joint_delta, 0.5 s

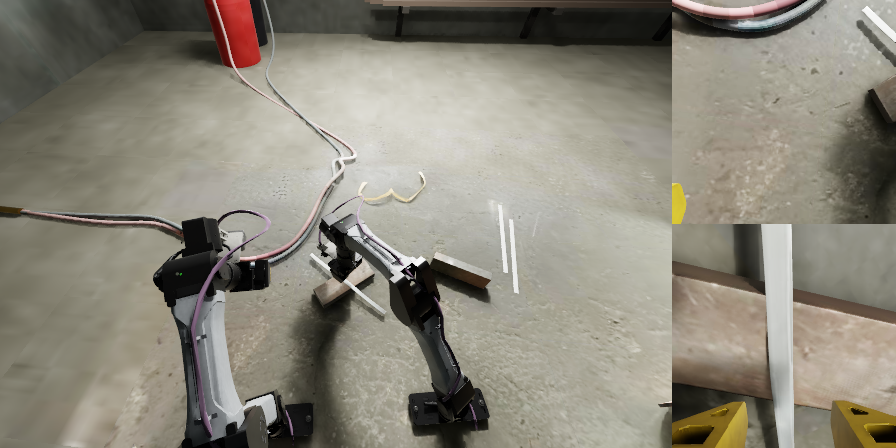R joints 32 134 121 -78 0 -12, 384 7 78, -1 -1 -100, 69 -72 0, 36. L joints 13 76 98 -84 6 10, 268 272 316, 47 -1 -88, 1 -100 1, 94. Camera -61 61 898, 63 -3 -78, -7 -100 -2

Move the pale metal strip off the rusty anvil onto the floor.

R505495439554500506499
